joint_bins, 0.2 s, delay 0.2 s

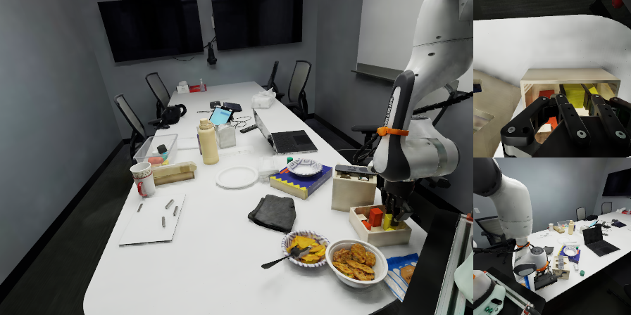R joints -44 26 3 -164 4 189 -91, 235 -211 50, -1 0 -100, -69 72 1, 28. Camera 109 562 630, 66 -62 -43, -72 -69 -10

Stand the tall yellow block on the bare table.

124 129 130 127 126 132 128 1
